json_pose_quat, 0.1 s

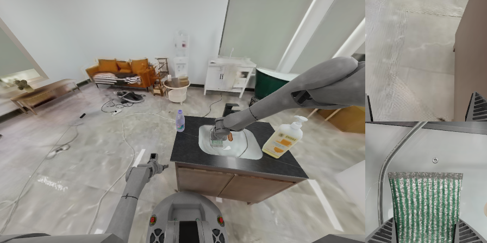R 584 -245 -17, 45 -22 -87, -17 -97 16, 70. L 447 211 -182, 51 -3 -86, -1 -100 3, 119. Base. Camera 52 26 640, 75 0 -66, 0 -100 0
{"right": {"position": [0.584, -0.245, -0.017], "rotation": [0.100, 0.964, -0.065, 0.239], "gripper": 0.070}, "left": {"position": [0.447, 0.211, -0.182], "rotation": [0.016, 0.964, -0.002, 0.265], "gripper": 0.119}, "base": [0.000, 0.000, 0.000]}

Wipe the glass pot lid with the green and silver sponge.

{"right": {"position": [0.578, -0.247, -0.022], "rotation": [0.103, 0.962, -0.065, 0.243], "gripper": 0.066}, "left": {"position": [0.447, 0.212, -0.182]}}
